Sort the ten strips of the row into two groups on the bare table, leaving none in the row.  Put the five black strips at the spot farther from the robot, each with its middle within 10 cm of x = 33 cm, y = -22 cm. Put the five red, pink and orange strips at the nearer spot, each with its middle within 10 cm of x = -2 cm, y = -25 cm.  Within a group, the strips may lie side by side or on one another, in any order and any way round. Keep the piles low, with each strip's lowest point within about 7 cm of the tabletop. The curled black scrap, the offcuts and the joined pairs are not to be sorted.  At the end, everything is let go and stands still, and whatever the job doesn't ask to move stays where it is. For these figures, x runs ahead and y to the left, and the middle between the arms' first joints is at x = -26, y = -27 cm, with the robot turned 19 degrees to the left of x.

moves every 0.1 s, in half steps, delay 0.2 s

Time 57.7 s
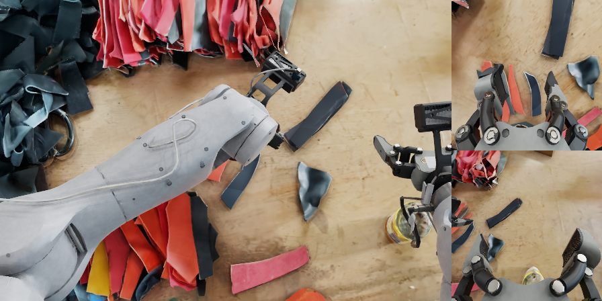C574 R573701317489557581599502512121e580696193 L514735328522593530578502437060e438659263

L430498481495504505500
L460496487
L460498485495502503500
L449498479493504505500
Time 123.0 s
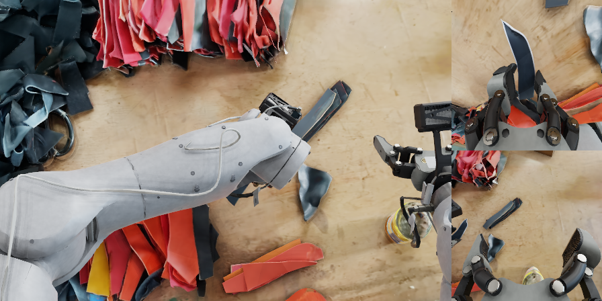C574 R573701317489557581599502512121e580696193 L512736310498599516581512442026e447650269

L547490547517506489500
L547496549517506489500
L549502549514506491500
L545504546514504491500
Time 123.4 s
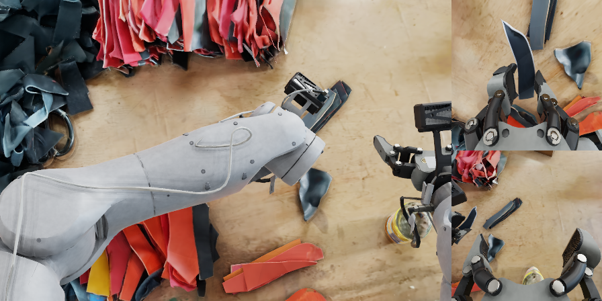C574 R573701317489557581599502512121e580696193 L524733320508596528578511438026e451649269

L545510546514504491500
L544516544514504491500
L539518539514504491500
L521514527509502496500
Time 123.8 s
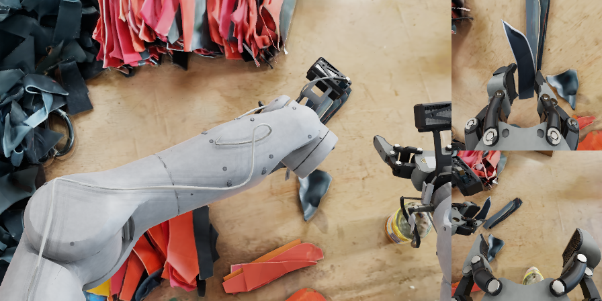C574 R573701317489557581599502512121e580696193 L535733329517591537576512436026e458651268

L510520519504500499500
L510524519
L509526516502500498500
L505522513e524516485
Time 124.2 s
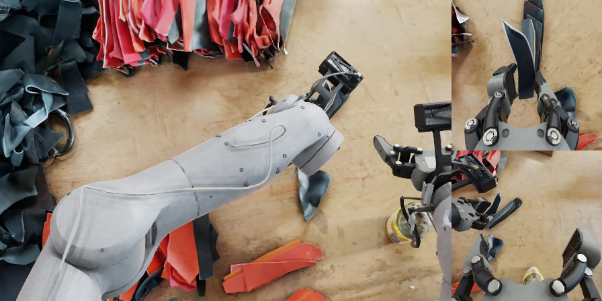C574 R573701317489557581599502512121e580696193 L539737333521589541575513435026e465653266

L502518511
L503516507500498500500
L502514509
L500516510502500500500
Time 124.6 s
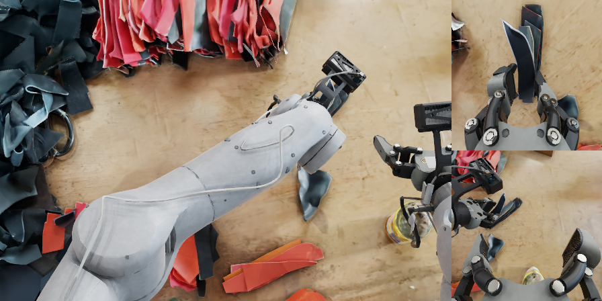C574 R573701317489557581599502512121e580696193 L542739335522588542574513434026e470655263

L500514510
L498512508502498500500
L495508503502498500514
L494506501500498500514
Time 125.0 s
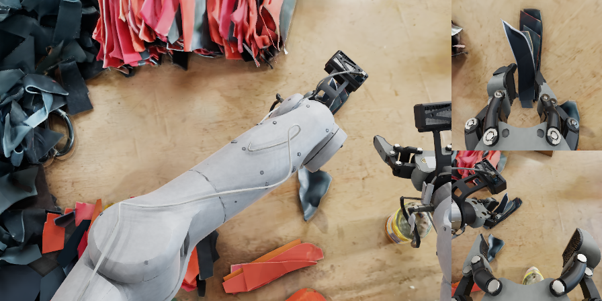C574 R573701317489557581599502512121e580696193 L543741337523587543574513434026e473655262

L493506503500500500510
L498504502
L496504501
L496504501
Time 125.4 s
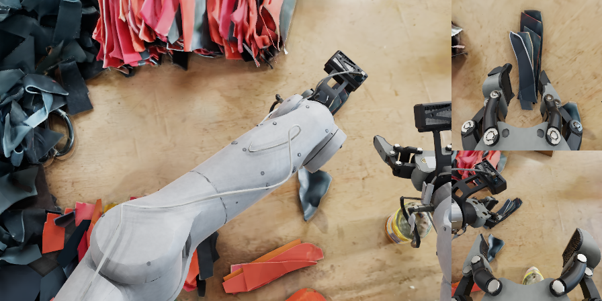C574 R573701317489557581599502512121e580696193 L543742337523587543574513434039e474655262

L496502501
hold
hold
hold
hold
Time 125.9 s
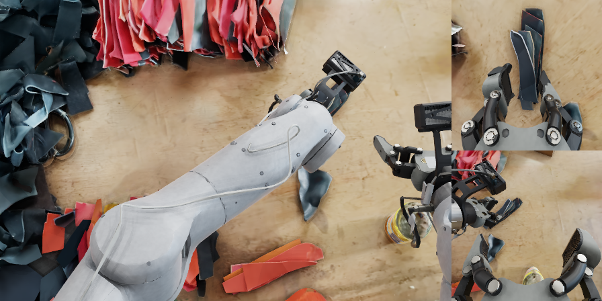C574 R573701317489557581599502512121e580696193 L542742337522587543575513435039e471655262

L492460490
L483420482
L466422485502502498522
L452448484500502498522
L442470484500502500514
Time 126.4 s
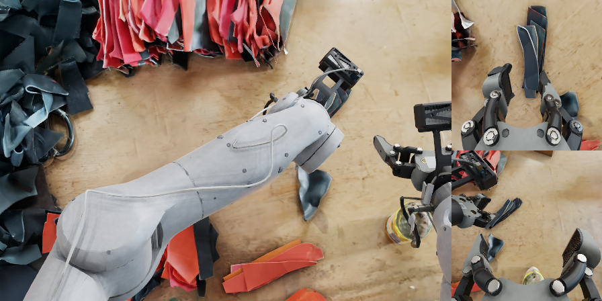C574 R573701317489557581599502512121e580696193 L538731335522587544575514436047e461653266

L441480488
L435488488
L431494490e425508488
L433488490e427506487
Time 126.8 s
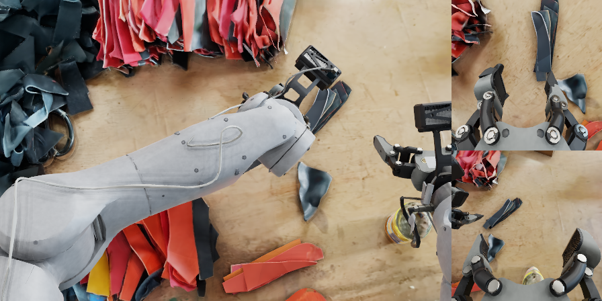C574 R573701317489557581599502512121e580696193 L525728332522587544575514435061e444652268

L437482487
L442478492
L464484495
L464456498
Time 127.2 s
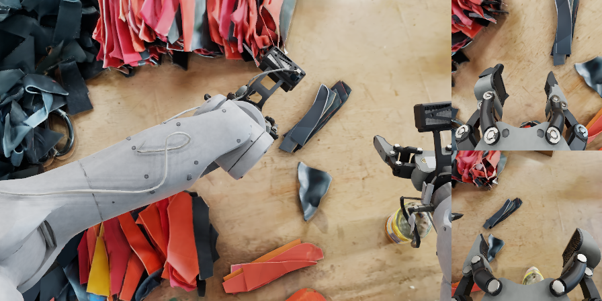C574 R573701317489557581599502512121e580696193 L511725331521587544575514435061e431651266

L453428500
L466442507
L493476503
L505498495
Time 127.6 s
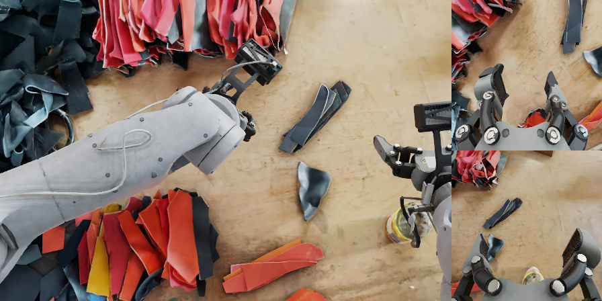C574 R573701317489557581599502512121e580696193 L502716332521587544575514436061e423647265

L505500495
L505500495
L505500495
L503500496
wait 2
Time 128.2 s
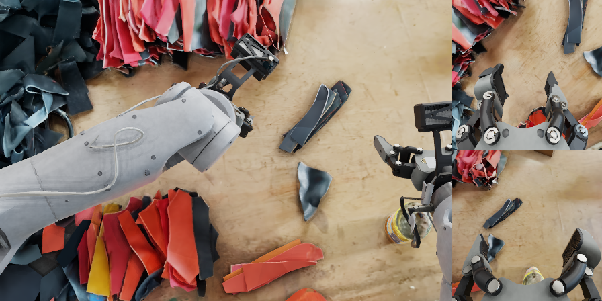C574 R573701317489557581599502512121e580696193 L503715331522587544575514435061e422646265

hold
hold
hold
hold
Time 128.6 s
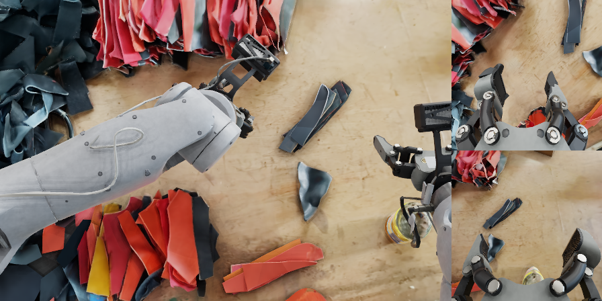C574 R573701317489557581599502512121e580696193 L503715331522587544575514435061e422646265

hold
hold
hold
hold
